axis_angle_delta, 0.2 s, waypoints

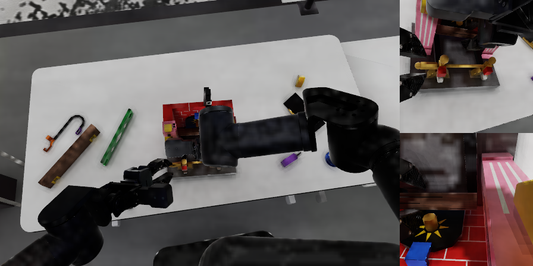R 473 -32 48, 54 -6 -84, 83 -9 55, 26. L 355 116 102, 39 -54 -75, -86 8 -50, 24. Camera 141 58 925, 35 -7 -93, -19 -98 0

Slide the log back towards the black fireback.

right position: -1.5 0.1 2.7; rotation: 0.52 -0.69 -0.50 0.4; gripper: 2.6
left position: 0.0 0.0 0.0; rotation: 0.42 -0.67 -0.61 0.1; gripper: 2.4
